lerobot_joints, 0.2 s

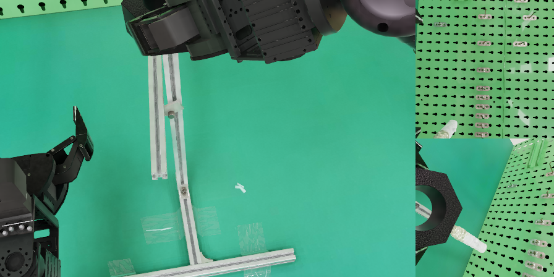R joints -75 -10 52 -70 -87 61 -39, 647 56 451, 67 38 -64, 49 -87 0, 85. L joints -7 6 -2 -93 7 4 4, 633 250 323, 100 4 8, 3 -100 3, 112. Camera 228 76 847, 53 -8 -85, -16 -99 0
{"right_j1.pos": -75.2, "right_j2.pos": -10.1, "right_j3.pos": 52.2, "right_j4.pos": -70.3, "right_j5.pos": -87.4, "right_j6.pos": 61.4, "right_j7.pos": -38.6, "right_grip.pos": 76, "left_j1.pos": -7.0, "left_j2.pos": 6.2, "left_j3.pos": -1.9, "left_j4.pos": -92.8, "left_j5.pos": 6.7, "left_j6.pos": 4.4, "left_j7.pos": 3.8, "left_grip.pos": 100}

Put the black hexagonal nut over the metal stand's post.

{"right_j1.pos": -73.7, "right_j2.pos": -10.6, "right_j3.pos": 52.8, "right_j4.pos": -71.3, "right_j5.pos": -86.7, "right_j6.pos": 60.3, "right_j7.pos": -38.4, "right_grip.pos": 40, "left_j1.pos": -7.0, "left_j2.pos": 6.2, "left_j3.pos": -1.9, "left_j4.pos": -92.8, "left_j5.pos": 6.7, "left_j6.pos": 4.4, "left_j7.pos": 3.8, "left_grip.pos": 100}
